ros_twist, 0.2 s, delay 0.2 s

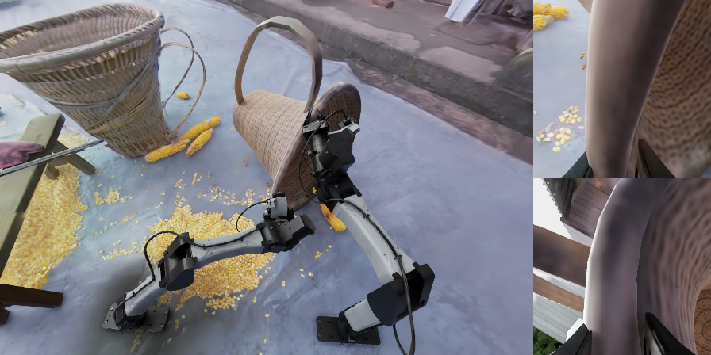R 465 -186 526, 96 10 27, 29 -43 -85, 27. L 361 -94 207, 95 16 -26, 20 -97 12, 21. Camera -86 -66 900, 63 1 -77, 5 -100 2

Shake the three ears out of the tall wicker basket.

right_twist: {linear: {x: 0.067, y: 0.078, z: -0.014}, angular: {x: -0.13, y: 0.14, z: 0.02}}
right_gripper: {position: 0.000}
left_twist: {linear: {x: 0.022, y: 0.035, z: -0.011}, angular: {x: -0.14, y: 0.12, z: 0.10}}
left_gripper: {position: 0.000}
